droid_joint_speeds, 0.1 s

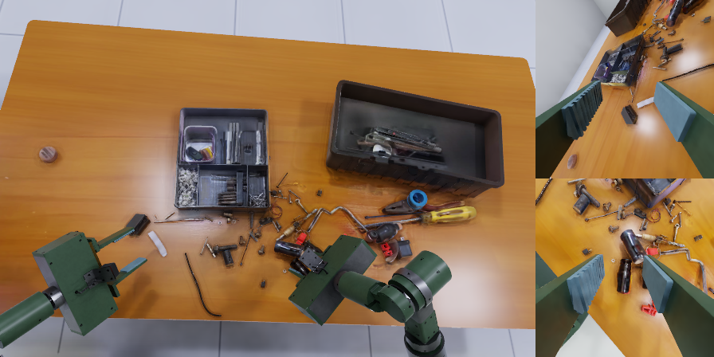R joints 118 -74 -105 -120 33 113 -11, 389 -217 91, 38 25 -89, 69 -72 9, 42. L joints -98 -62 152 -131 4 51 14, 439 110 127, 59 -65 -48, -77 -26 -58, 59. Camera 242 -58 918, 37 -12 -92, -9 -99 9

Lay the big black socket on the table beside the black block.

[-0.25, 0.11, 0.25, 0.00, 0.10, 0.01, 0.14, 0.50, 0.00, 0.00, 0.00, 0.00, 0.00, 0.00, 0.00, 0.33]
